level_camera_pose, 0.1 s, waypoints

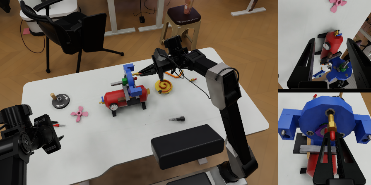R 11 601 517, -94 26 -21, -25 -11 96, 8. L -287 606 256, 2 85 53, -39 -48 78, 46. Camera 805, 0 82 57, 100 0 0
R503650379406526479475489596008 L428651314502585553461452578046

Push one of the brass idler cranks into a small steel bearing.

R503650379406526479475489596000 L428652314502585553461452578046
